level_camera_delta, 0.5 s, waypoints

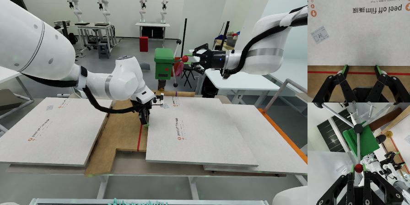R 161 215 614, -92 14 36, -2 92 -39, 33. L -19 505 486, 26 97 -1, -3 0 -100, 82. Camera 576, 2 62 79, 100 -3 0

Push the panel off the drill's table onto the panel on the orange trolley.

R500500500500500500467 L541498500500500500500
